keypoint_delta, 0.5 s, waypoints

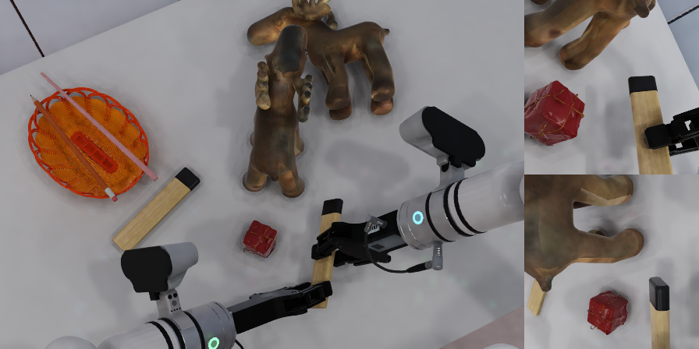R 82 941 216, -60 79 -7, 79 59 -15, 25. L 61 938 172, 76 54 37, 61 -78 -11, 28. Camera 1002, 0 95 32, 100 0 0

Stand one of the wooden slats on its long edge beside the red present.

R501499501520514498480485505 L500500500496505502504494500
